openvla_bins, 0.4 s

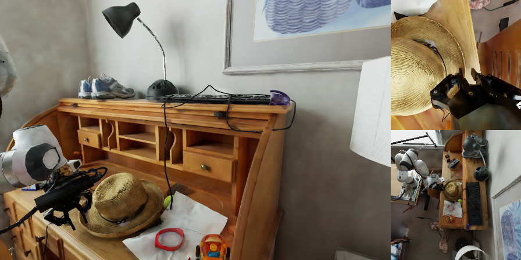R -390 311 643, 18 92 35, -72 36 -59, 34. Camera 464, 0 -98 -20

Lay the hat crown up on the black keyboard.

128 127 128 127 127 128 0
